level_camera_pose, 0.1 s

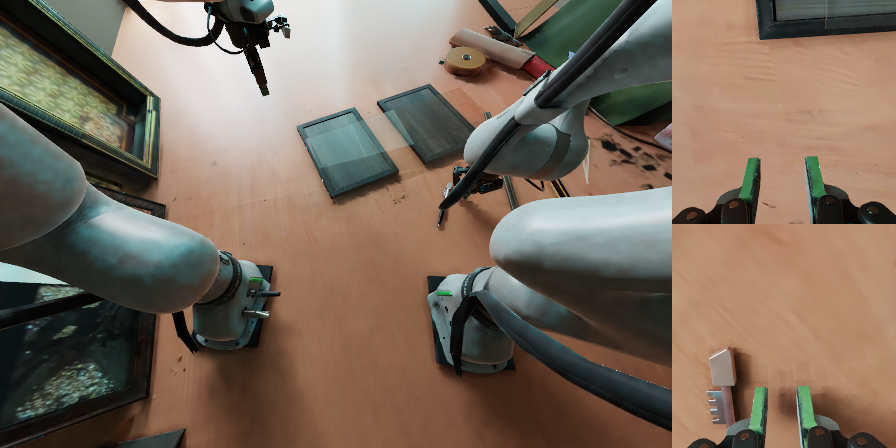R 385 578 365, -2 100 0, 92 2 -40, 24. L -235 398 639, 0 100 0, 37 0 -93, 34. Camera 600, -3 91 41, 100 3 0
R596645341498600500592502460024 L441599410500600500537500407034

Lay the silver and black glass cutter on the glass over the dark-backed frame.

R591638336498600494592500461024
